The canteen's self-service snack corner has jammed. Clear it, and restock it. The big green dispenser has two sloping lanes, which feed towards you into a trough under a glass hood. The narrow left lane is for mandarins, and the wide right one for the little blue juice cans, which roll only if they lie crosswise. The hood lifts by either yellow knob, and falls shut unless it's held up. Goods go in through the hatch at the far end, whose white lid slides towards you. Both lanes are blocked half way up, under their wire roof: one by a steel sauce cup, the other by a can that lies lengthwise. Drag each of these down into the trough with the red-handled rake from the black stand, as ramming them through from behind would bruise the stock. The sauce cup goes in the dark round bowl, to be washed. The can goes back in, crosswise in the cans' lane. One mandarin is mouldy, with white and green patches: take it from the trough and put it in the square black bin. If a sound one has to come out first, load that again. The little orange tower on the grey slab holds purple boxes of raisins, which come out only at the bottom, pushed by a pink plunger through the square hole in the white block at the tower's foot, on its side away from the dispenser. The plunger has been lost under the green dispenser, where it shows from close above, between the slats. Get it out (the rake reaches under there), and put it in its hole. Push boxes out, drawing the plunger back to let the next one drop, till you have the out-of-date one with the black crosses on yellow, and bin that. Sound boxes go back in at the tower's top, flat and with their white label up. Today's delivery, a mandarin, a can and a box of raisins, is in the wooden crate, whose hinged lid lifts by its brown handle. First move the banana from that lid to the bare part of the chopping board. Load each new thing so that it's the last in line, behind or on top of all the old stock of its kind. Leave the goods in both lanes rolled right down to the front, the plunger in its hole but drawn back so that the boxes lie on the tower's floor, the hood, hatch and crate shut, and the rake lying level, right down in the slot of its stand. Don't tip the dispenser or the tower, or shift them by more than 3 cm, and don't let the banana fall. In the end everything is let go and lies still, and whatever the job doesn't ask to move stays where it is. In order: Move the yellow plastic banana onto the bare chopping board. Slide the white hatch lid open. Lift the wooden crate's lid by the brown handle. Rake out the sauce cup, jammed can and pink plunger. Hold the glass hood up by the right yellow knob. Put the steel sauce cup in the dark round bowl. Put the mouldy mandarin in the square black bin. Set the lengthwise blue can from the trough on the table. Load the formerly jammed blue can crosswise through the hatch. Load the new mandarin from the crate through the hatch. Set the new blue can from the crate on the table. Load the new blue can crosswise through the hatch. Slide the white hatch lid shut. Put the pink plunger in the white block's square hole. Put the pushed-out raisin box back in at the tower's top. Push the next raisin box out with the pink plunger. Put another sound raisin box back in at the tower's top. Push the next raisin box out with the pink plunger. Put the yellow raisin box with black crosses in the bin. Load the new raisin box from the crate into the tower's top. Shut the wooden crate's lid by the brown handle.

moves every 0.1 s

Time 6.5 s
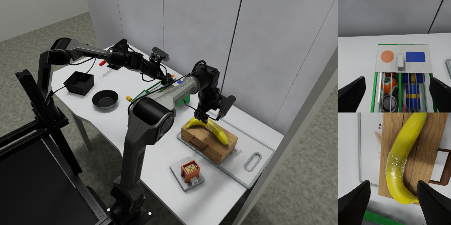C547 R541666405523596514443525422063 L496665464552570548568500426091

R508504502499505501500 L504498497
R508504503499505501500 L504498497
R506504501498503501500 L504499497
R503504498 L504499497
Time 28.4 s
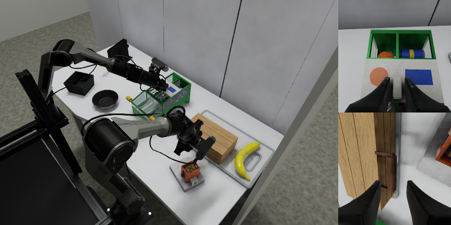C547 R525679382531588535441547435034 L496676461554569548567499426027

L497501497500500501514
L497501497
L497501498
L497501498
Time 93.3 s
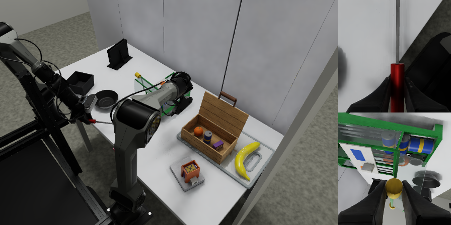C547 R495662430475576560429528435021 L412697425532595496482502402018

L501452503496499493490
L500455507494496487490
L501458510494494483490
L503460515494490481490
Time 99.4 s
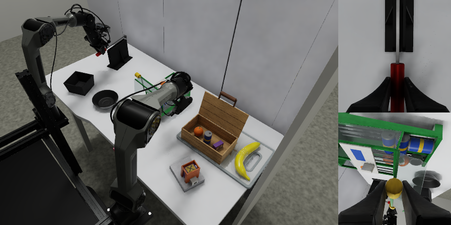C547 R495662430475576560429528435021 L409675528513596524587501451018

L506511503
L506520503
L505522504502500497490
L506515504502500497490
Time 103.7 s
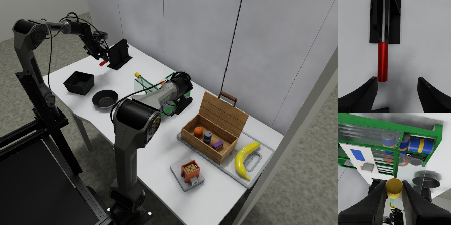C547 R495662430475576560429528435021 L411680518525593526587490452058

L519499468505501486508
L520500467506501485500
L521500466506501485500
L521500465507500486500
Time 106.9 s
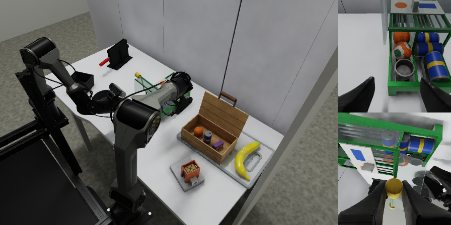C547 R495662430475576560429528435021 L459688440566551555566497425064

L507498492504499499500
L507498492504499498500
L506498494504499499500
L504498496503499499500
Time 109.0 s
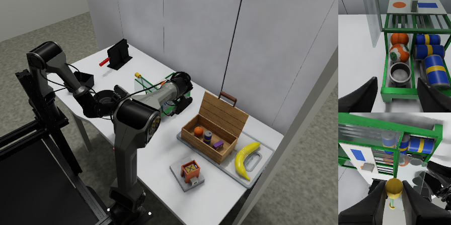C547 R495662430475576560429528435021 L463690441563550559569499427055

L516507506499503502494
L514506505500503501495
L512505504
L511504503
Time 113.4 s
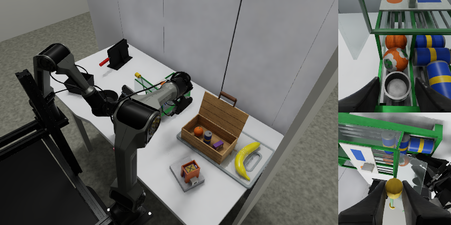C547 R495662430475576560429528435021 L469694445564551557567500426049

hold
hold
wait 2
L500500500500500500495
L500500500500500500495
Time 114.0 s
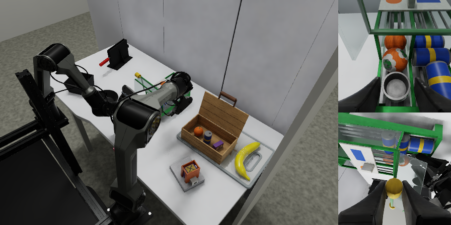C547 R495662430475576560429528435021 L470694445564551557567500425046

L500500500500500500494
L500500500500500500494
L500500500500500500494
L500500500500500500494
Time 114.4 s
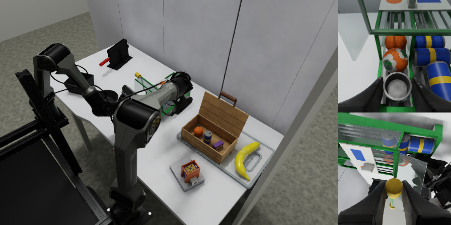C547 R495662430475576560429528435021 L470694445564551557567500425039

L500500500500500500494
L500500500500500500495
L500500500500500500495
L499497499500500500507
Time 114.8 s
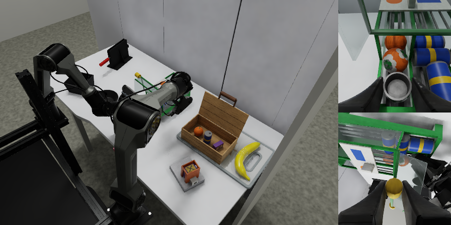C547 R495662430475576560429528435021 L470694445564551557567500425039

L499494499
L494487495
L490480491
L483476486
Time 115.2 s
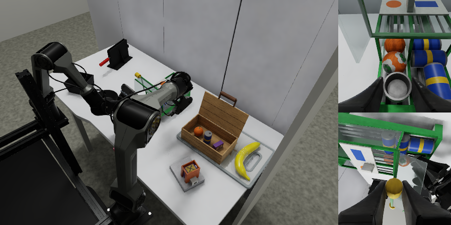C547 R495662430475576560429528435021 L469691443564552556566498425039

L477476483
L477480487
L480483492
L487489498
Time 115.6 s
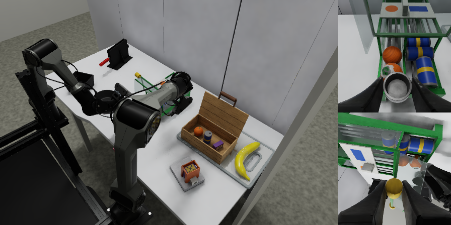C547 R495662430475576560429528435021 L464686438565553555566498425039

L491492501
L494494503
L494494503
L495494503
L495495503
L495495503
L495495503
L495495503
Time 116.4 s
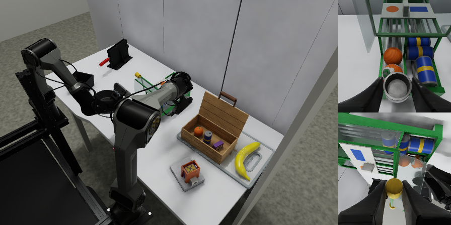C547 R495662430475576560429528435021 L463686438564552556566498425039

L495495503
L496495502
L497497501
L498498500
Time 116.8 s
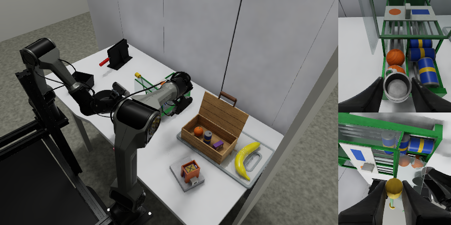C547 R495662430475576560429528435021 L462685438564551557567499426039

hold
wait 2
L492500504500499501500
L485502507
L473503512499497502500
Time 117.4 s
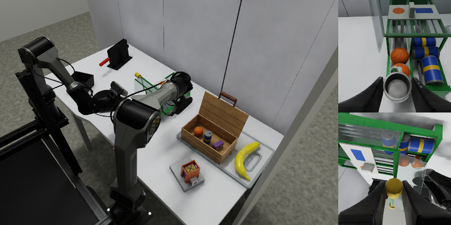C547 R495662430475576560429528435021 L459685440563552557567500426039

L466504516498496503500
L466504517498495502500
L466505519498494502500
L465506521497493501500
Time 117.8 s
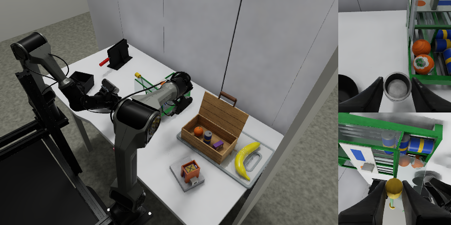C547 R495662430475576560429528435021 L447686445559555559570502429039

L464505523497492501500
L464506526497491501500
L464506528497489501500
L466507528497489500500
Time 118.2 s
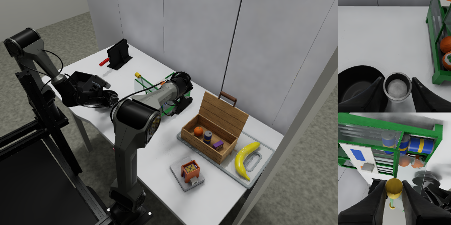C547 R495662430475576560429528435021 L435687453552557564576502436039

L477505518498492500500
L481505516498492500500
L483504516498492500500
L482504517498491500500
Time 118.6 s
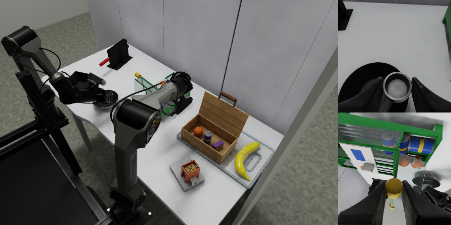C547 R495662430475576560429528435021 L429688458548557566581501441039

L483505516498491500500
L486504513498493500500
L488504510498494499500
L490503508498495499500
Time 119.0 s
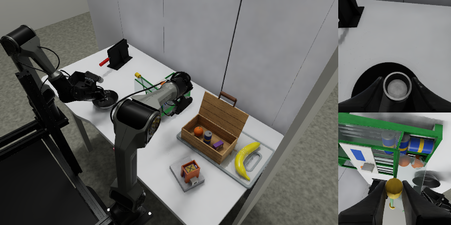C547 R495662430475576560429528435021 L424688462543558570585500448039

L492504507498495500500
L492503508499495500500
L492504507499495500500
L492504507499495500500
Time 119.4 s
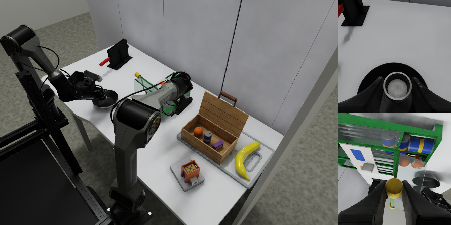C547 R495662430475576560429528435021 L422689464540558571587500451039

L495503505499496500500
L496502504
L497502502
L498502502
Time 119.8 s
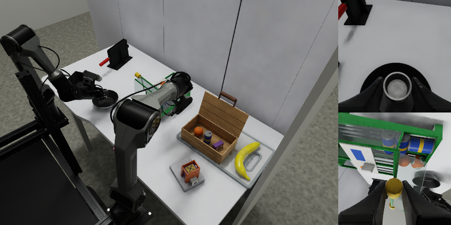C547 R495662430475576560429528435021 L421689465539558571588500453039

L498502502
L498502502
L498502502
L498502502
L498502501
L499502501
hold
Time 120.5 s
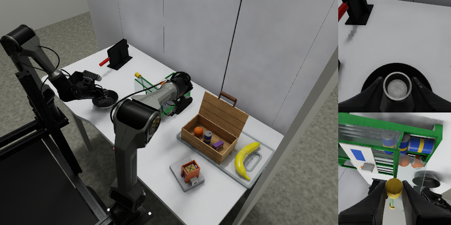C547 R495662430475576560429528435021 L421689465538558572589499454039

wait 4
L500506500
L500511500
L501519500
L502525499
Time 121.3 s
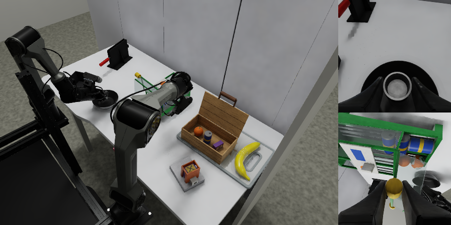C547 R495662430475576560429528435021 L420692466536558573589500455039

L503527498
L502527498
L502520498
L501515498499501499500
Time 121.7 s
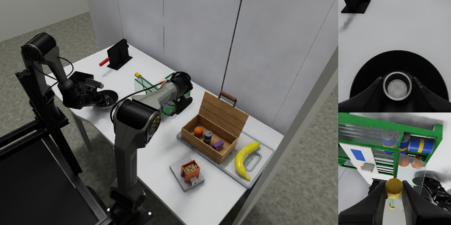C547 R495662430475576560429528435021 L421701465537558572589500455039

L501508499
L501504499
L501501500500501500516
L500500500500501500516
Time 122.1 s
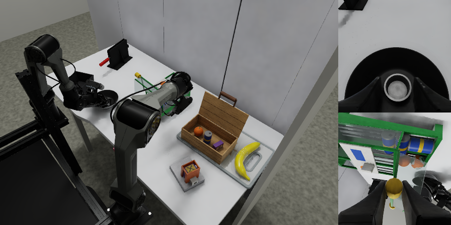C547 R495662430475576560429528435021 L421702465538559572589498455049

L500500500500501500509
hold
hold
hold
L500495500
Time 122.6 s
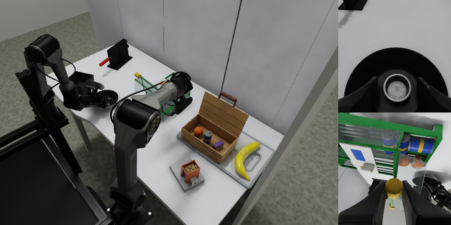C547 R495662430475576560429528435021 L422702465538559572589498454054

L500488500
L500476500
L499466500
L496470500
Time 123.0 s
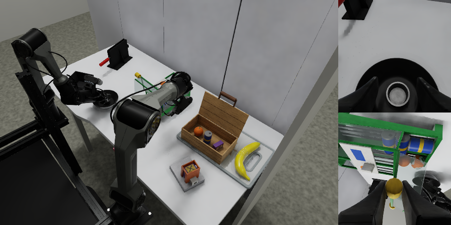C547 R495662430475576560429528435021 L421694466539558572589499454054

L498477498
L501487498
L503493498
L503497498
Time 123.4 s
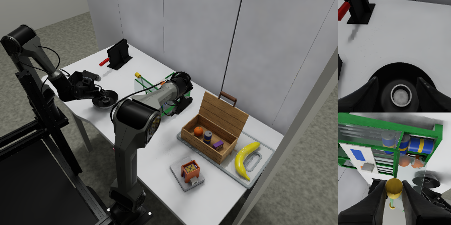C547 R495662430475576560429528435021 L420690466537559572589500454054

L504497498
L504497498
L504498498
L504498498
L504498497
L504498498
L504498498
L504498498
L504498498
L504498498
L510497493500502499506
L517497489500504499506
L527496481501508499512
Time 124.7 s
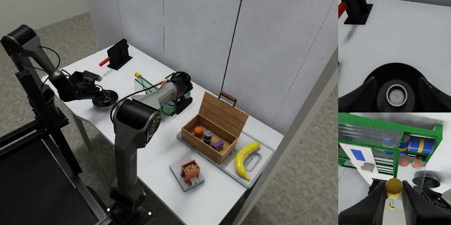C547 R495662430475576560429528435021 L422689464539558571588499452061

L534496475502511500510
L534496476502511500505
L535496475502511500500
L537496473502511499500
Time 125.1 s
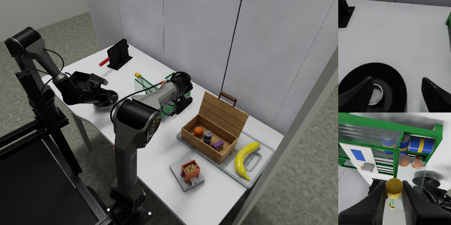C547 R495662430475576560429528435021 L432689457547558567582499443068

L538496472503511499500
L539495471503511499500
L539494471503511498500
L538494472502510498500
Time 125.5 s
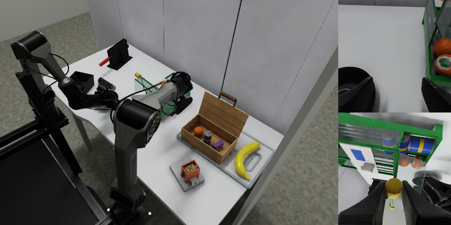C547 R495662430475576560429528435021 L444688449554556563576500435068

L535495474502509498500
L530496477502508498500
L526496479502507498500
L522496482502506498500
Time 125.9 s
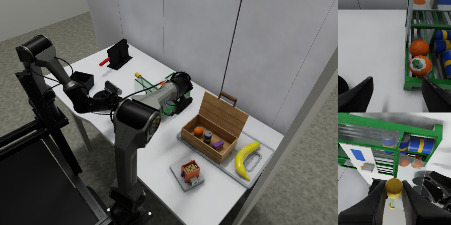C547 R495662430475576560429528435021 L452688443559554560571499430068

L518496484501505498500
L515496487501504499500
L513496489501503499500
L512497490501503499500
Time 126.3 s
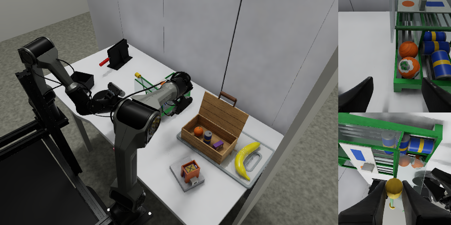C547 R495662430475576560429528435021 L456687441561553559570499428068

L511497490501503499500
L511497490501503499500
L512496489501503499500
L510496490501503499500
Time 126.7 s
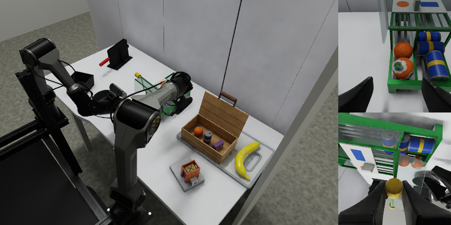C547 R495662430475576560429528435021 L458688439562553558569499427068

L507496492501503499500
L505497494
L505497495
L504497495
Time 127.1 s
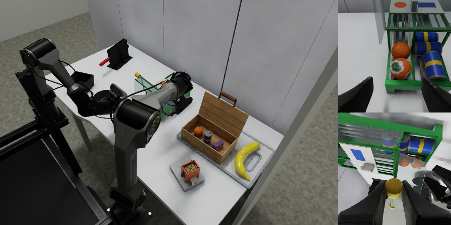C547 R495662430475576560429528435021 L459687439563552557568499427068

L504497495
L504498495
L504498495
L504497495
L504497495
L504497495
L504497495
L504497495
L504498496
L503499498
L501499499
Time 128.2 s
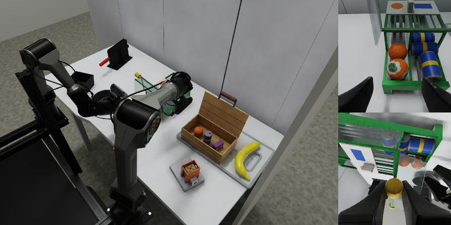C547 R495662430475576560429528435021 L460687438564552557567499426068

hold
hold
L504502502500500500495
L508504505501500499495
L513508510501500499492
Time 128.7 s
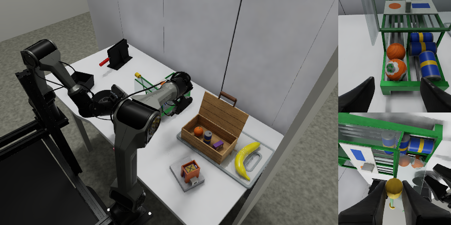C547 R495662430475576560429528435021 L461688438564551557566500425063

L515510513500499499492
L514510513499499500494
L512510511
L510510508
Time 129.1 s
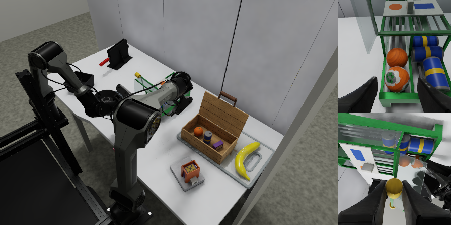C547 R495662430475576560429528435021 L465690442564550558567502425056

L509509506
L508508505
L507507505
L507507505
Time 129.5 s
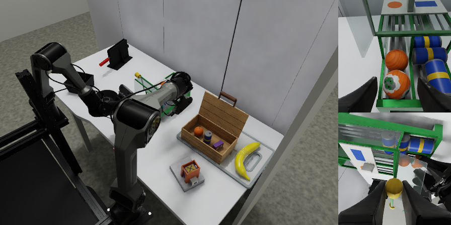C547 R495662430475576560429528435021 L467692444564550558566502425056

L507507505
L505506503
L503505502
L501504501
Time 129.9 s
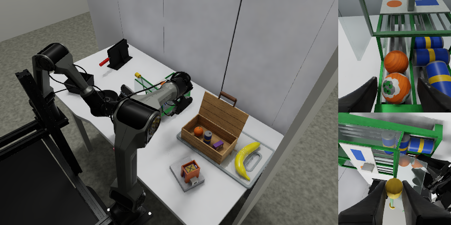C547 R495662430475576560429528435021 L469693445564550558566502425056

L501503501
L501503500
L501503500
L501503500
L501503500
L500503500
L500503500
L500503501
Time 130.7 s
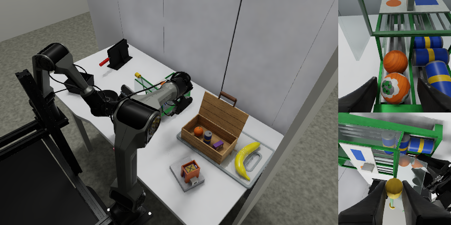C547 R495662430475576560429528435021 L469693445564551557566501425056

L500502501
L500502501
L500502501
L500502501
L500502501
hold
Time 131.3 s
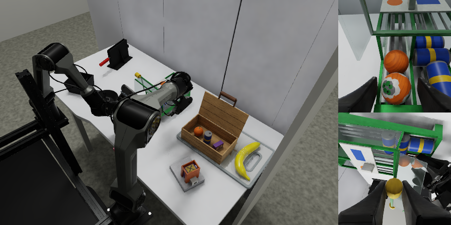C547 R495662430475576560429528435021 L469693445564551557567500425056

hold
hold
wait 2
L500500500500500499495
L500500500500500499495
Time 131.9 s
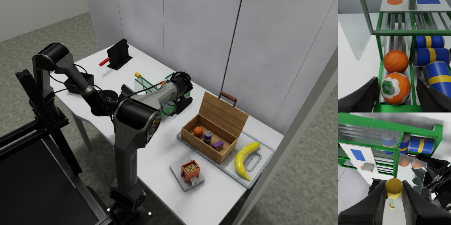C547 R495662430475576560429528435021 L469693445564551557567500425054

L500500500500500500492
L499501500500500500492
L499501500501500501492
L499501500501500501492
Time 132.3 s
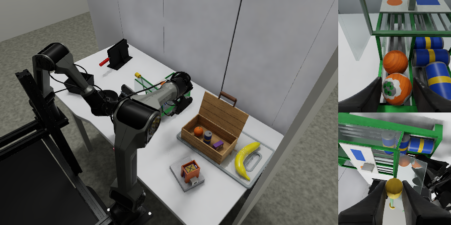C547 R495662430475576560429528435021 L469693445565551557567499425042

L499501500501500501492
L499501501500500500492
L499501501500500500495
L499501500501500501495
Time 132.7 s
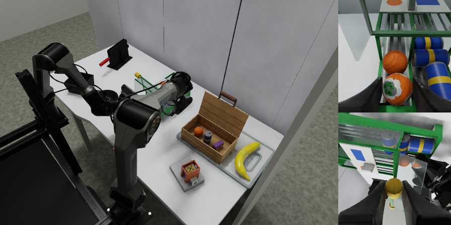C547 R495662430475576560429528435021 L469693445565551557566498425041

L498498500501500501506
L497495500
L493488496
L488481492
